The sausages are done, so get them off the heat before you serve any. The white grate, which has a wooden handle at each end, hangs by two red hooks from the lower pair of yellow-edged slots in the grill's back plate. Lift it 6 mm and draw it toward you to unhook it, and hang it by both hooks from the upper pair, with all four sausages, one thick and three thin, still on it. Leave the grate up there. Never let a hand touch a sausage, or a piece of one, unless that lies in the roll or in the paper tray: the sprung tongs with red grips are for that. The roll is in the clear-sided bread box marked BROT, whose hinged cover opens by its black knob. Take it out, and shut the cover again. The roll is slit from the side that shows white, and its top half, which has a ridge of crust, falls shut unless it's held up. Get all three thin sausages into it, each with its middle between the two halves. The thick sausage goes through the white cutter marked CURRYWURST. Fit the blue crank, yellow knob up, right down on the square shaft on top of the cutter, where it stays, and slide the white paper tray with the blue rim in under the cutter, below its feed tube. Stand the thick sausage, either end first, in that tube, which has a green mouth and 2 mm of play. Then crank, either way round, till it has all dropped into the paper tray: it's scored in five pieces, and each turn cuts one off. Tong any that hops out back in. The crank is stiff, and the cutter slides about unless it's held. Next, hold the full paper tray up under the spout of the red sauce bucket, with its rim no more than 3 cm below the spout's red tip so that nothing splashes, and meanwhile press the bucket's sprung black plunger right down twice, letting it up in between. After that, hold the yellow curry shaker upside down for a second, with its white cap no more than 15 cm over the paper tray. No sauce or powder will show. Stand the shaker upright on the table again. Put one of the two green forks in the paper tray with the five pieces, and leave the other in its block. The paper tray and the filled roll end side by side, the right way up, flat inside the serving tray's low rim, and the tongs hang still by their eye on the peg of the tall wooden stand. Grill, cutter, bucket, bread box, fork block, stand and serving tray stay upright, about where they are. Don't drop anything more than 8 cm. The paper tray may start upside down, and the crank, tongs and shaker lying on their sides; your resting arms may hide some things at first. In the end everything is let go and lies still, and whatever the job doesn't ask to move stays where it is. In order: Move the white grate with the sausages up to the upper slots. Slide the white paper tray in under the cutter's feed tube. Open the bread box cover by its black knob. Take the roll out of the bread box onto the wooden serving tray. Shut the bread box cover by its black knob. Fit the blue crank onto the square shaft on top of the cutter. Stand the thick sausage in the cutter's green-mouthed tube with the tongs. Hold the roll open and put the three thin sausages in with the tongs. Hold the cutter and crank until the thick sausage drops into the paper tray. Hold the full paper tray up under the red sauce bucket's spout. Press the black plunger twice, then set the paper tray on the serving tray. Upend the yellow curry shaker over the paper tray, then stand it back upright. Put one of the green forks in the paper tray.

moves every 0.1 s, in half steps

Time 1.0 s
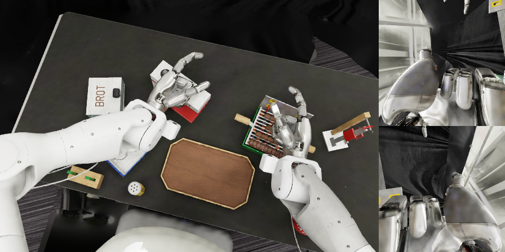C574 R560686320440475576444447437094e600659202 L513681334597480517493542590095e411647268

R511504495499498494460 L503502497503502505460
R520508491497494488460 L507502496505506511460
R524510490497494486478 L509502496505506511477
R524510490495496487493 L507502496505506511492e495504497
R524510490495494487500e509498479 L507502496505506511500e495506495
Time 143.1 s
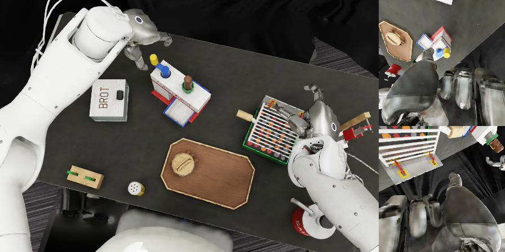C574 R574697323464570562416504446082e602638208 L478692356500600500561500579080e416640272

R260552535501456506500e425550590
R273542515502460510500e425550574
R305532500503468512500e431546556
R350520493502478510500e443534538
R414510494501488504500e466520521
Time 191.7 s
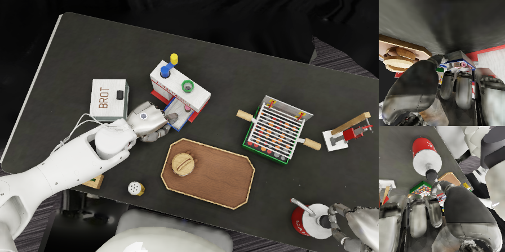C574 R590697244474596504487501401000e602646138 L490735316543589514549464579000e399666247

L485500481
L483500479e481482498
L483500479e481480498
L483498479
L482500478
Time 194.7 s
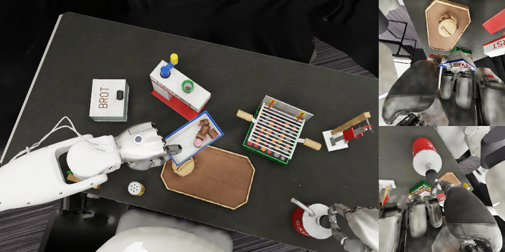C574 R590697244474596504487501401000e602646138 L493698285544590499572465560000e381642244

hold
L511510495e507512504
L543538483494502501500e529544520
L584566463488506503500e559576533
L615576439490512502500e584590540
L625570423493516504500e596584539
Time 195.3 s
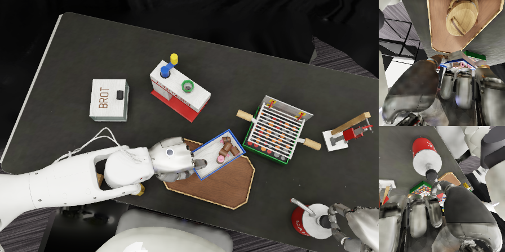C574 R590697244474596504487501401000e602646138 L512713275541591490577471558000e394657250

L610554426497516505500e589566530
L572530448500510502500e561538516
L528508479e524514507
L504500499
hold
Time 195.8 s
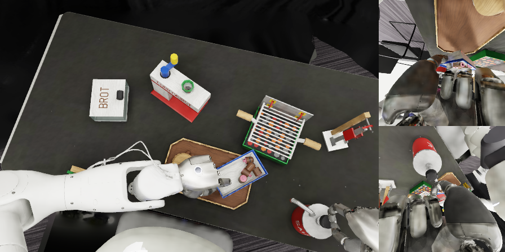C574 R590697244474596504487501401000e602646138 L525718266539591487580473553000e408666255

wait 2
L532506486500506498500e528506514
L598520454502520493500e589516538
L640524425510532489500e633512550
L612514434510530491500e612500539
L546502470505514497500e549498515
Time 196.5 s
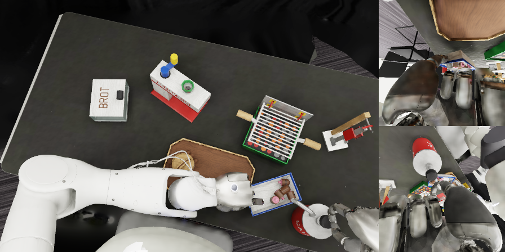C574 R590697244474596504487501401000e602646138 L547723254541590484587466535000e428667262

L509498494
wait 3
L501500496
L502498493
L504498493
L504500493
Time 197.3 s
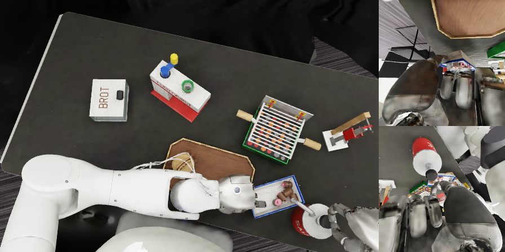C574 R590697244474596504487501401000e602646138 L548723253541590485587466535000e429667263

L504498493e509490510
L504498493e509486512
L503496497
hold
hold
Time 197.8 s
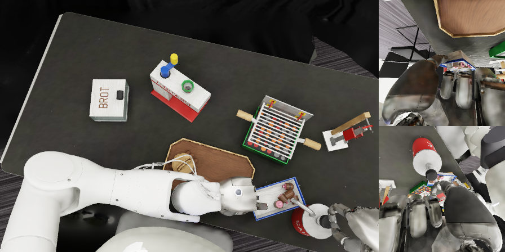C574 R590697244474596504487501401000e602646139 L549723252541590485588466535000e430666264

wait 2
R500504500
R500508500
R500508500498498499500
R500508502
R502510500
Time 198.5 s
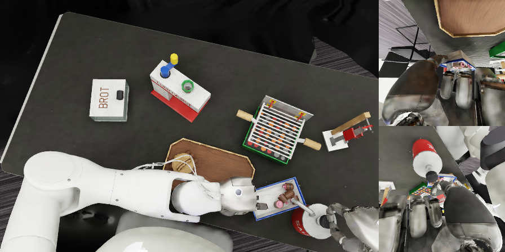C574 R590699244474597503488499401000e603646139 L549723251541590485588466535000e430666264

R502510500
R500508500
R500508500
R502508501
R502508501
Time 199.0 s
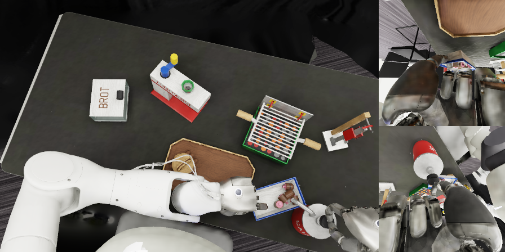C574 R590701244474597503488499401000e603645140 L549723251541590485588466535000e430666264

R500510500
R502510500
R502508501
R500508502
R500508500
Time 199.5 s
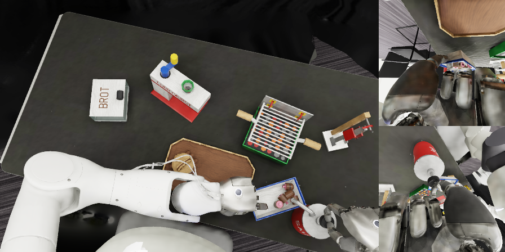C574 R590703244474597503488500401000e603645140 L549723251541590485588466535000e430666264

R502510500
R502510500
R502510500
R502510500500498500500
R502510500
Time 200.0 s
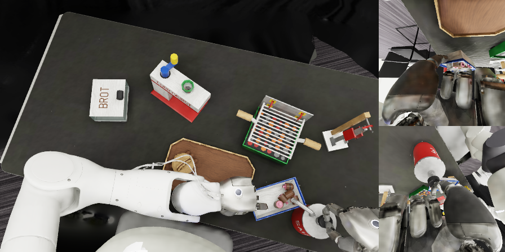C574 R590706244474596503489500401000e604645141 L549723251541590485588466535000e430666264

R502510500
R502510500
R502510500
R504510499
R504508499
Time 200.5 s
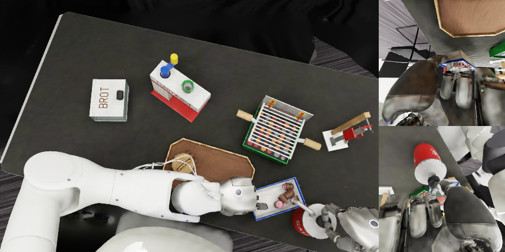C574 R591708244473596503489500401000e604644141 L549723251541590485588466535000e430666264

R502506500
R502504500
R502504500
R502506500
R502506500
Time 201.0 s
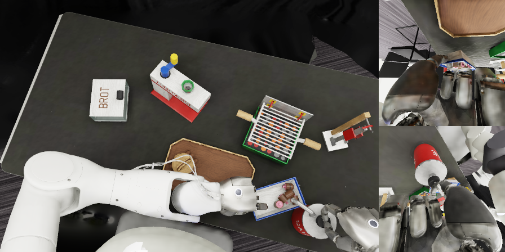C574 R591709244474596503489500401000e604644141 L549723251541590485588466535000e430666264

R502506500
R502506500
R502506500
R502506500
R500500500
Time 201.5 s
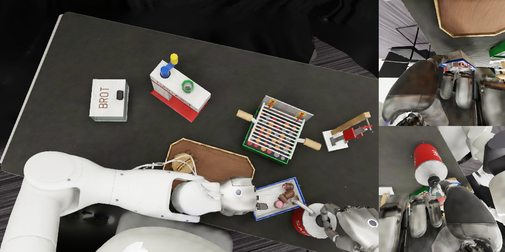C574 R591709244474596503489500401000e604644142 L549723251541590485588466535000e430666264

hold
hold
hold
R502472500
R503442497
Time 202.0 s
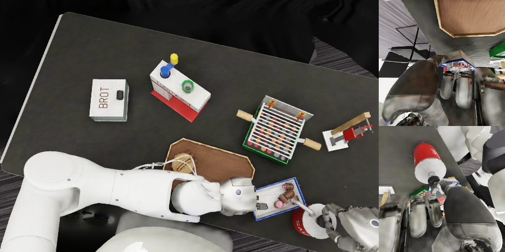C574 R591707244474597502489500401000e604644141 L549723251541590485588466535000e430666264

R504462499
R502492500
R500512500
R500524500
R500528500
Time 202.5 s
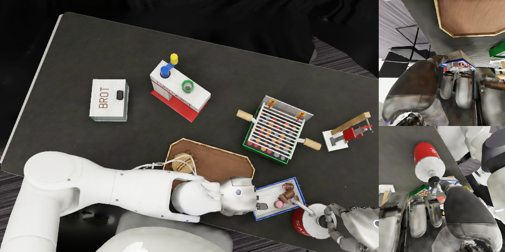C574 R591705244474596503489500401000e604645140 L549723251541590485588466535000e430666264

R500528500
R500522500
R500514500
R500510500
R500506500
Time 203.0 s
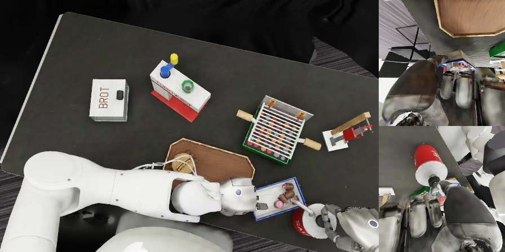C574 R591709244474596503489500401000e604644141 L549723251541590485588466535000e430666264

hold
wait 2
R502478500
R502452500
R500444500
R500446500
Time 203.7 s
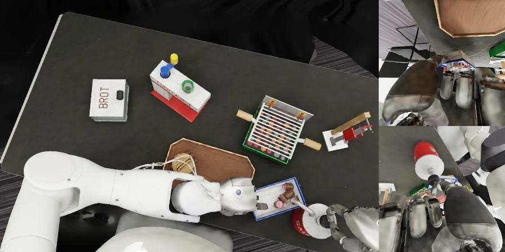C574 R591700244474597502489499401000e603645140 L549723251541590485588466535000e430666264

R500468500
R500492500
hold
hold
L482506510502496500500e484496500
L432520533507488502500e444484499
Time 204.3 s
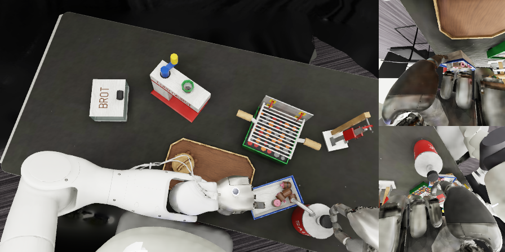C574 R591697244474597503488500401000e603646139 L545723253541590487587466536000e427665264

L381532553514478505500e406468494
L358530559514474507500e391458485
L367518546510478506500e401456481
L412508527507484502500e437468484
L465502510502494501500e476488493
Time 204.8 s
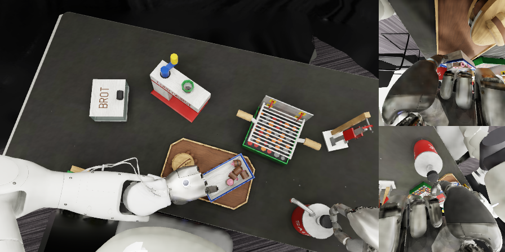C574 R591697244474597503488500401000e603646139 L516728264539592502580465548000e405656261

L494500501
hold
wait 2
L500512500
L500524502502500500500
L502526501
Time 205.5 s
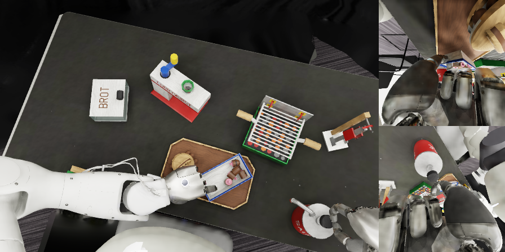C574 R591697244474597503488500401000e603646139 L516732264538592503580465548000e406657260

L502516501
L502510500
L500510500
L500506500500500500524e508494508
L500502500500500500524e506492509
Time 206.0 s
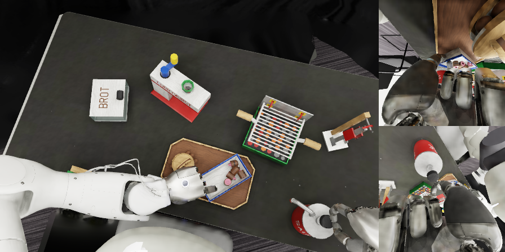C574 R591697244474597503488500401000e603646139 L516734264538592503580465548008e407658261

L500498502501500498514
hold
hold
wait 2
L489472496500500500509
L478442495500500500509
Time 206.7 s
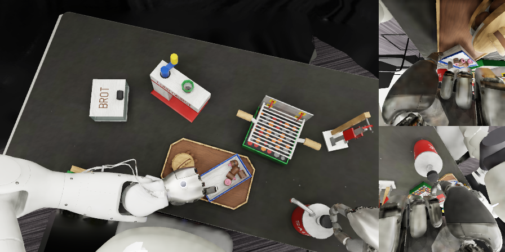C574 R591697244474597503488500401000e603646139 L515732264540592503580464548026e406656261

L484420502
L495406503
L499402502
L499404502
L499404502
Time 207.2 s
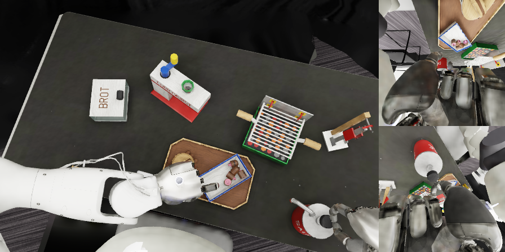C574 R591697244474597503488500401000e603646139 L514704264539592503580464548029e397644261

L498446500
L498490500
hold
hold
L489506505499500504500e495494497
L457522519496494509500e478480487
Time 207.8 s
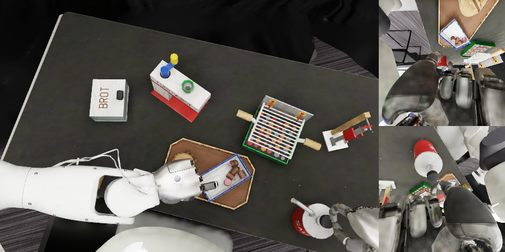C574 R591697244474597503488500401000e603646139 L512700264538592503580465548029e395641260

L414538537491486514500e458464471
L376548548488478519500e442450454
L346548551487470522500e433442436
L326542546484462518500e431440418
L318532531483458514500e435442402
